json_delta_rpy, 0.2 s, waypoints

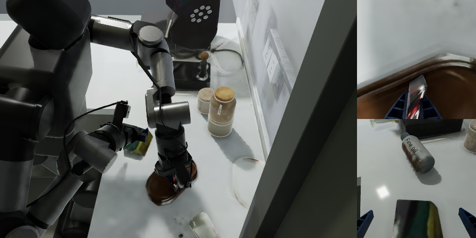R 197 37 116, 23 83 -51, 96 -28 -1, 100. L 353 -139 34, 10 -20 -97, -90 -44 0, 11. Camera 373 -691 912, -1 70 -72, 100 2 0

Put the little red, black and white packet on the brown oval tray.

{"right": {"position": {"x": 0.7, "y": -0.8, "z": 0.3}, "rotation": {"roll": 0.1, "pitch": -0.1, "yaw": -0.1}, "grip": 1.00}, "left": {"position": {"x": -1.2, "y": 0.3, "z": -7.8}, "rotation": {"roll": 0.0, "pitch": -0.1, "yaw": -0.1}, "grip": 0.00}}
